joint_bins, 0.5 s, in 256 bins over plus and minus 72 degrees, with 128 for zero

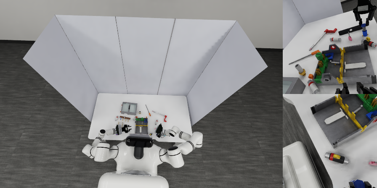R joints 26 73 -155 -98 57 36 -9, 248 -192 66, 14 30 -94, 91 -42 -1, 24. L joints -2 -99 115 66 -112 -47 130, 289 119 87, 37 -75 -55, -92 -23 -31, 24. Camera -82 -11 1504, 50 2 -87, 6 -100 1

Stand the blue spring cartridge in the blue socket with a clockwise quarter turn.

128 124 131 121 129 132 130 51 128 128 128 128 128 128 128 96
